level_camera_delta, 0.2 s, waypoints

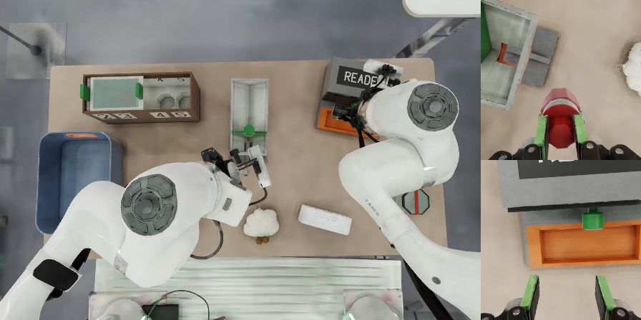R 281 731 169, 3 98 19, 97 2 -25, 50. L -38 657 14, 22 97 11, 35 3 -93, 23. Camera 845, -1 100 8, 100 1 0

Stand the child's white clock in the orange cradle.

R462478456497507501508 L455460525502511500477
